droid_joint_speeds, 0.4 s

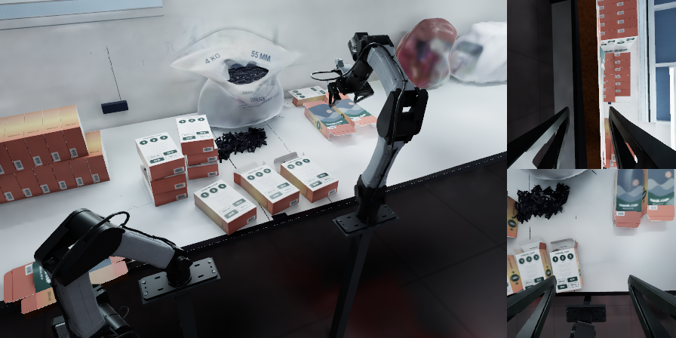R joints -14 78 97 -85 -7 -11, 273 -356 295, 44 1 -90, -2 -100 -2, 98. L joints 122 127 40 -44 79 45, 42 554 6, 90 42 -14, 16 -1 99, 56. Camera -650 365 819, 75 -31 -58, -38 -92 0

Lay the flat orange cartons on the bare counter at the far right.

[0.00, 0.00, 0.00, 0.00, 0.00, 0.00, 0.00, -0.21, -0.30, -0.35, 1.29, 0.07, -1.27, 0.78]
